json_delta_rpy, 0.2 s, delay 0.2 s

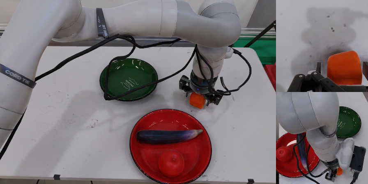R 643 -152 22, 25 -1 -97, -5 -100 0, 74. Camera 141 -191 627, 55 31 -77, 48 -88 -1

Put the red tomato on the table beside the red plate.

{"arm": {"position": {"x": -27.5, "y": -0.7, "z": 41.6}, "rotation": {"roll": -0.3, "pitch": -0.5, "yaw": 2.9}, "grip": 0.95}}
